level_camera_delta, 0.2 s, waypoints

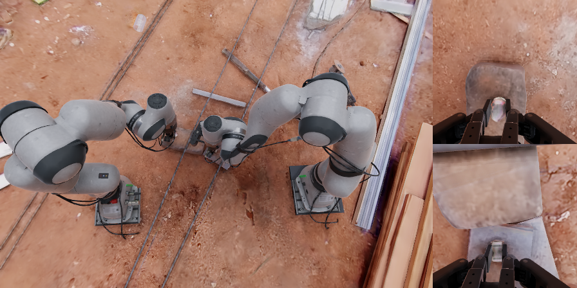R -9 1235 349, 0 100 0, 41 0 91, 20. L -208 1168 409, 0 100 0, 19 1 98, 26. Camera 1263, 0 96 29, 100 0 0

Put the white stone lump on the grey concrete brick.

R499499501500500500534 L500499500500501500518
